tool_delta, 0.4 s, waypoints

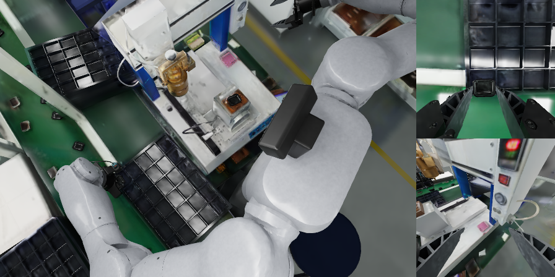R 222 777 652, -81 59 5, 6 0 100, 82. L -332 995 112, 11 99 10, 67 0 -74, 41. Camera 1010, 0 96 27, 100 0 0

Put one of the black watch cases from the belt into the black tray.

L506496503500500500489
